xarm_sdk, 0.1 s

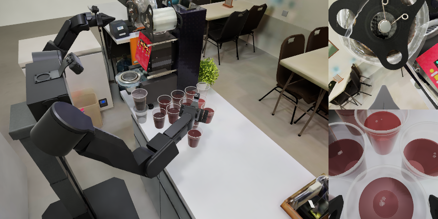R 612 -29 99, 55 49 -67, 66 -75 0, 99. L 378 491 488, 99 -16 0, -13 -79 -61, 0. Camera 69 -706 882, 35 66 -66, 89 -46 0
right.set_servo_cartesian([611.8, -29.1, 98.8, -179.8, -47.6, 41.1])
right.set_gripper_position(839)
left.set_servo_cartesian([378.5, 491.3, 488.0, -90.3, -52.7, -99.0])
left.set_gripper_position(0)

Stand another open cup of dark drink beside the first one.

right.set_servo_cartesian([614.1, -27.1, 103.1, -180.4, -47.9, 42.2])
right.set_gripper_position(850)
left.set_servo_cartesian([378.6, 491.4, 487.8, -90.3, -52.7, -99.0])
